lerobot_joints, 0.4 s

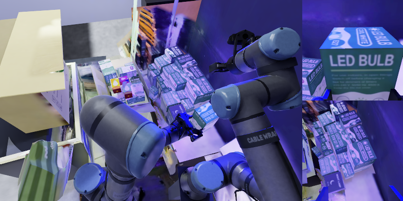R joints -73 -52 -111 -77 80 15, 372 -310 627, 51 -2 -86, 0 -100 2, 88. L joints -128 -110 -147 57 68 8, 252 -251 388, 46 -83 -32, -87 -48 0, 79. Camera -106 10 1135, 55 -3 -84, -1 -100 3
{"right_j1.pos": -72.5, "right_j2.pos": -52.3, "right_j3.pos": -111.4, "right_j4.pos": -77.1, "right_j5.pos": 80.4, "right_j6.pos": 14.6, "right_grip.pos": 100, "left_j1.pos": -128.1, "left_j2.pos": -110.0, "left_j3.pos": -147.1, "left_j4.pos": 57.1, "left_j5.pos": 68.4, "left_j6.pos": 7.6, "left_grip.pos": 90}

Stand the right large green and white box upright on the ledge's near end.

{"right_j1.pos": -72.5, "right_j2.pos": -52.3, "right_j3.pos": -111.4, "right_j4.pos": -77.1, "right_j5.pos": 80.4, "right_j6.pos": 14.6, "right_grip.pos": 100, "left_j1.pos": -128.4, "left_j2.pos": -115.4, "left_j3.pos": -144.8, "left_j4.pos": 60.3, "left_j5.pos": 68.6, "left_j6.pos": 7.5, "left_grip.pos": 43}
